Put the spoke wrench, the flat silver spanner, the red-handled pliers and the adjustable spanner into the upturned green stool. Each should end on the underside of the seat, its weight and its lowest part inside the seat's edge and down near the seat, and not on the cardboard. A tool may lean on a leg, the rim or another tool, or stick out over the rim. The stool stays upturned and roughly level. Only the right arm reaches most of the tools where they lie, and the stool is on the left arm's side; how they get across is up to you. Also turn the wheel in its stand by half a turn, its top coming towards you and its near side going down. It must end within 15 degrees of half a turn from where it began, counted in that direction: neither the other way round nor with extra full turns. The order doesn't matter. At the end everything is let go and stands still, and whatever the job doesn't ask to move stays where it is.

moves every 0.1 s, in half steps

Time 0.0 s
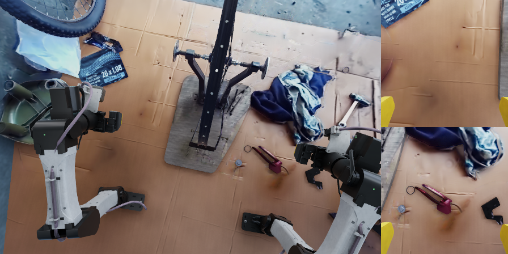C575 R594676279507590544598502481094 L422676309508588546599500484094

R487516498498498500460 L523474506513500492460
R475532498496494501460 L547448510528500485460
R459550497494490499480 L580408516544496464476
R446554496496488499500 L606376511557492445492
R437562491496488499500 L619360507553490421500
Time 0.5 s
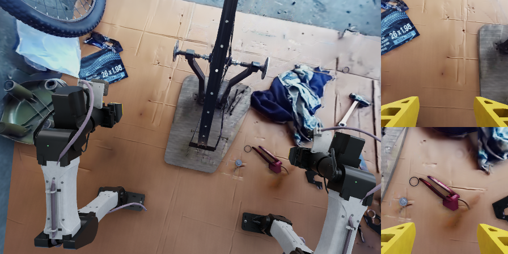C575 R587688278502593538599503489054 L434663315520571568598489482048

R435568491496490499500 L622362502544490405500
R435574491493490497500 L622374502523494392500
R436574493493490497500 L624382500509502382500
R438576493491490497500 L624382498496512379500
R438574493493490497500 L623382494486522379500
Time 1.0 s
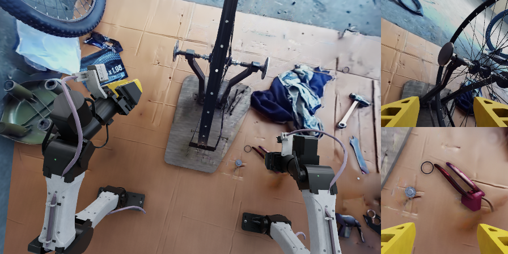C575 R572706277498595530600502501054 L459635320553524581571435472048

R438574495493492497500 L623382494477534384500
R438576495493492497500 L624392502468544392500
R438578495491492497500 L623392506464552405500
R438584495489490496500 L620376499468558412500
R442578496489492496500 L617364493478560425500
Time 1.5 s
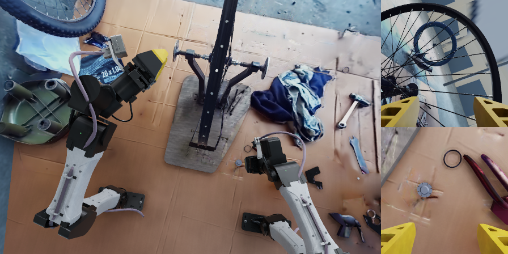C575 R558724275497597524599501512054 L484611326577487562509405470048

R447572497489492496500 L615366493482560436500
R459556499493496497500 L595396495490548455500
R467544498495496497500 L573422497497534472500
R482524499 L539446489501520484500
R490510502 L514458479504512489500
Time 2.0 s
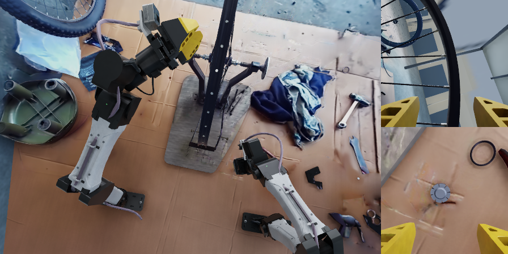C575 R550734274497598518598500517054 L500597330584471546480405476048

R497502505 L502468475505508493500
R497500505 L499468474507506495500
R497500505 L502472475507506495500
R497500505 L502472477507506495500
L501478482506504497500
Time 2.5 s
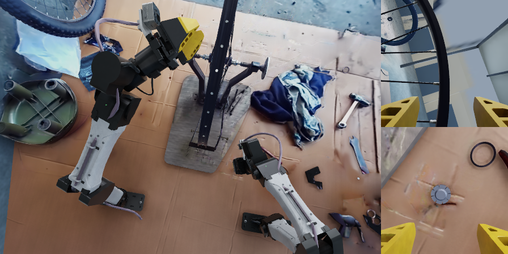C575 R550734275497598519599499517054 L500593327584468543477406475048

L500488490
hold
L502504502
L502504502
L502504502
L501504504
L501504504
L501504504
L501504504
L501504504
L501504504
R498512500506500501500 L506506501501508504500
R496524501511500502500 L510508498503514508500
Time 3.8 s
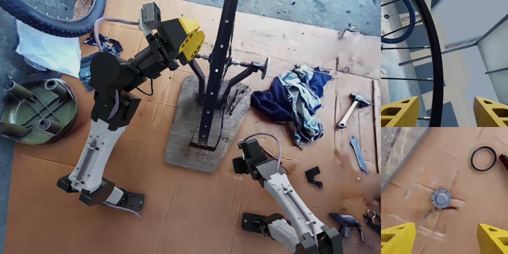C575 R550735275497598521599499517054 L501593326585467541476406474048

R495536495515502503500 L513506494506520511500
R495538495519502505500 L512502488508524511500
R495536497521502504500 L514496487510522508500
R498534500521502502500 L521494490509520506500
R499536504513502502500 L529494493509516503500
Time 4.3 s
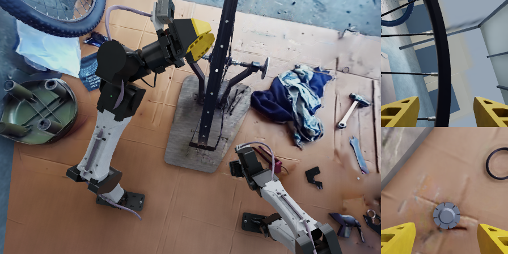C575 R548746275494594534598500517054 L506594325592470526477406474048

R501536508506502499500 L535496494508512501500
R501532508 L533496494508510499500
R503532504 L533492490508508497500
R502518502 L519492491506506497500
R502506502 L507490493
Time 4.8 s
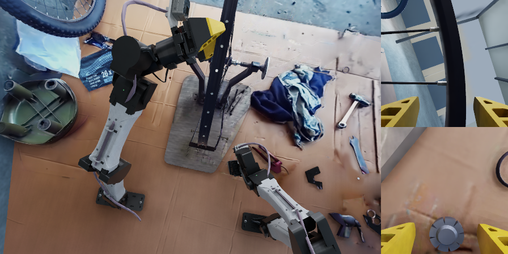C575 R547751277494593536599499517054 L513595326593469520475407472048

L499490492
L496490491
L497490492
L497492492
L497492492
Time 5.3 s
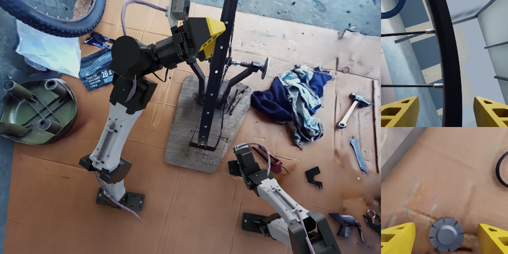C575 R547751277495593536599499517054 L513594326593468519475408471048

L497494494
L497494496
L497494496
L499496496
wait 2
L500504502
hold
L500504502
L500504502
L500504502
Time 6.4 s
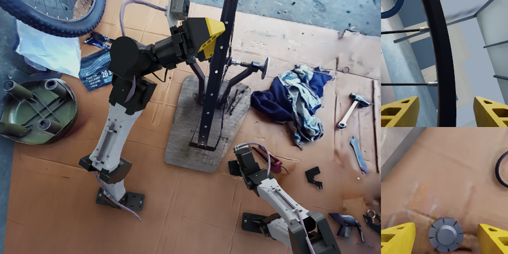C575 R547751277495593536599499517054 L512593325593468519474408471048

hold
hold
L497496496
L497494496
L497494496
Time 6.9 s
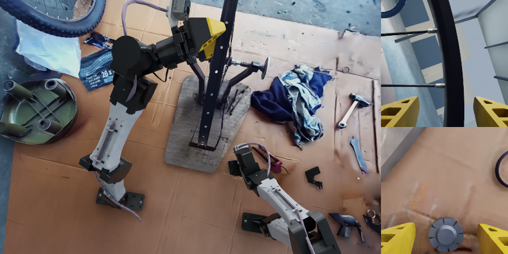C575 R547751277495593536599499517054 L513594326593469519475407472048

R500500500500500500460 L497494494502498500461
R500500500500500500460 L497494494502498500461
R500502500500500500468 L497494496502498500483
R496502499498500502473 L500502502498500500494
R498488498498500502473 L500502502498500500494
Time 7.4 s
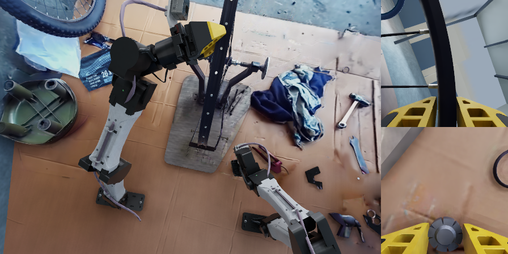C575 R548751277495593536599498517028 L512593325593468519474408469016

R498476498498500502473 L500504502498500500494
R496456503 L499506496502502502490
R492438510505498505490 L498508490504502501490
R489418516512494508490 L497514474513506502490
R487402521516488509490 L495522460519510505490
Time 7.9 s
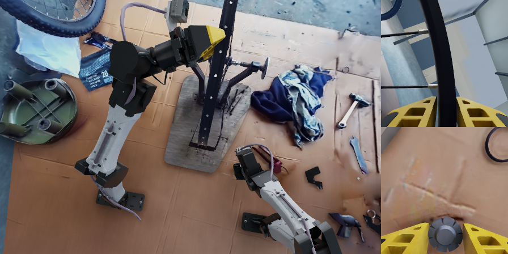C575 R550746272498596529598497517028 L512594323593466517474410465015

R482408503516476509490 L489542431534516508490
R475418488516464509490 L487560405549522513504
R459438475514452510490 L483586383563526521500
R444452470512444508490 L481608371574532527500
R430468460507438507490 L482624377579530530500
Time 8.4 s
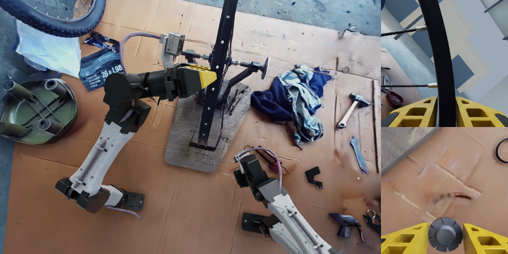C575 R547737266490595531594499535028 L508604307595469501475423441014

R429478454505438505490 L483632385579528530500
R427482454505438507490 L489630404574526527500
R429486454505440507490 L492624420569524524500
R429488454505440505490 L494616436563522521500
R426490452503440506490 L497610448558518518500
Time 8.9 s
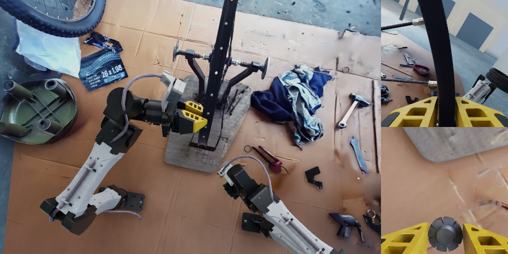C575 R534735256478594525573499568028 L504627290598491482480450416014

R425490457503440506490 L498608458558514516500
R422490461503440506490 L500608465557512514500
R417484466503440508490 L501616471563508511500
R409476470504440509490 L502624477567506508500
R406474474506450511490 L504640489569502498500
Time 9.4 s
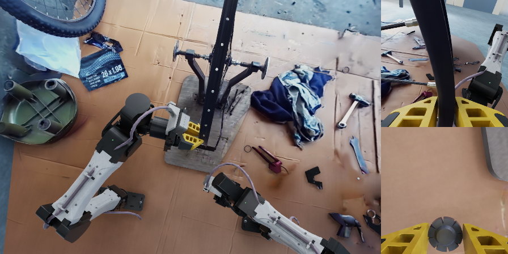C575 R521738246472595512540501592028 L502651282597511478480483404014

R406478472506462513490 L506650497569500488500
R416494475504476511490 L506652511562500485500
R425506479504488511490 L508646521554500486500
R443520488502496510490 L509626527547500489500
R458528493501502508490 L508612531542500494500
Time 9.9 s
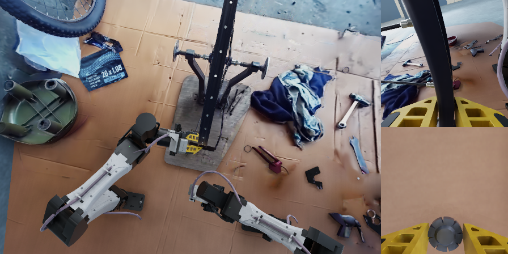C575 R508741241466594509526500597028 L504678285598508481480525405013

R479536494 L505588528532500496500
R492542491 L505570526526500497500
R499538494 L503548518516500499500
R499530496 L502532510508500501500
R499522496 L499522506504500501514
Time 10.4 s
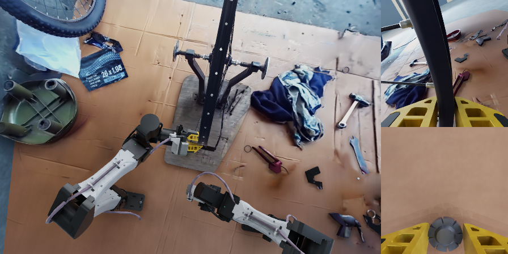C575 R506749240466594509527501596028 L505687287598508482480537409016

R499516496 L499520506502500502513
R497510496 L499518506502500502507
R497504496 L499516506
R497500496 L501514506
R495500497 L501508504
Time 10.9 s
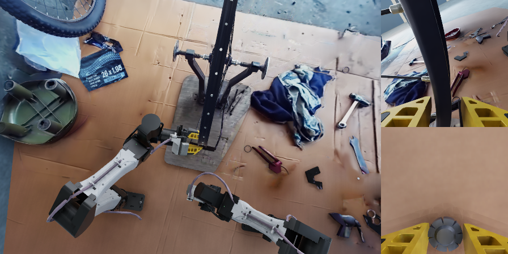C575 R507751240466594509527501596028 L505689288598509482480538410025

R495500497 L498504502
R495500497
hold
hold
hold
